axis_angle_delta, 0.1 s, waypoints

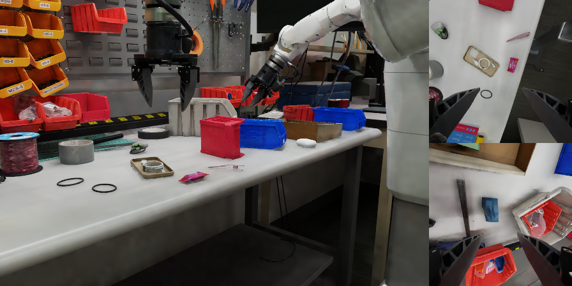R 657 -336 109, 48 32 -82, -7 94 33, 63. L 420 320 166, 0 0 -100, -99 -13 0, 82. Camera -127 840 239, 61 -76 -20, -78 -63 0

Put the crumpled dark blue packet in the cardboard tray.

right position: -0.1 0.1 -2.9; rotation: 1.00 0.06 0.04 1.5; gripper: 6.4
left position: 0.0 0.0 0.1; rotation: -0.05 -0.61 0.79 0.4
